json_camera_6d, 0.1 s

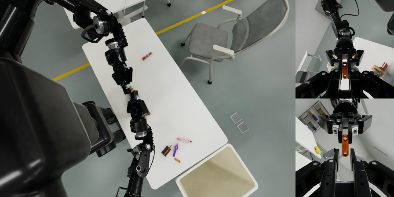R -58 -21 511, -14 -99 -6, 65 -4 -76, 24. L -86 -31 487, 27 94 19, -64 3 77, 13. Camera 846, 0 -23 -97
{"right": {"position": [-0.058, -0.021, 0.511], "rotation": [-0.748, 0.146, -0.648, 0.649, -0.042, -0.759], "gripper": 0.024}, "left": {"position": [-0.086, -0.031, 0.487], "rotation": [-0.720, 0.334, -0.609, -0.638, 0.027, 0.769], "gripper": 0.013}}

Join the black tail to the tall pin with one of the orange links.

{"right": {"position": [-0.057, -0.013, 0.510], "rotation": [-0.748, 0.146, -0.648, 0.649, -0.041, -0.759], "gripper": 0.024}, "left": {"position": [-0.086, -0.031, 0.487], "rotation": [-0.719, 0.335, -0.609, -0.638, 0.028, 0.769], "gripper": 0.000}}
